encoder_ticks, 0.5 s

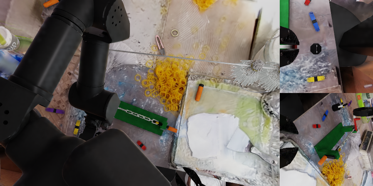R joints 29 -58 27 -91 -9 -28 31, 152 -194 110, 17 80 -57, 98 -21 0, 29. L joints -92 17 -163 -141 7 45 -10, 81 162 124, -16 -6 -98, -35 94 0, 8. Camera 144 18 1229, 12 11 -99, 67 -74 0
2383,1385,2358,1007,1945,1734,2399,29,1000,2241,190,442,2133,2562,1935,8

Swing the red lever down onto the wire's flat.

2383,1385,2358,1007,1945,1734,2399,30,1027,2268,193,480,2091,2525,1906,4
